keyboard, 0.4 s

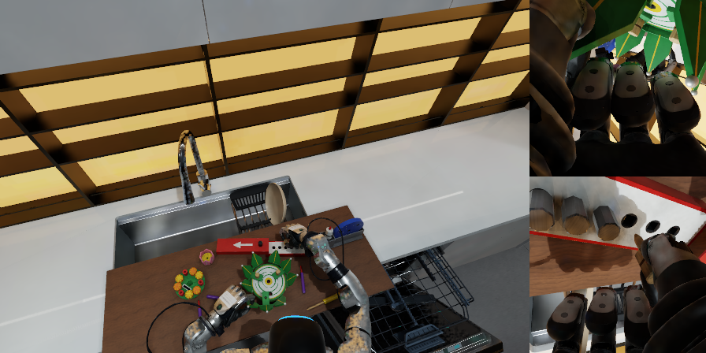R 68 958 454, -45 87 -22, 41 -2 -91, 14, tips 14 -93 141, 11 -117 139, 12 -90 92, 28 -90 92, 44 -95 87. L -48 893 219, 68 73 5, 45 -48 75, 4, tips -4 104 130, -7 119 129, 0 97 84, 14 99 85, 28 102 82. Camera 1038, -1 78 63, 100 1 0

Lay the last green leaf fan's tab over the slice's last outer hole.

R> x7 L> d9 w10 q2 x4
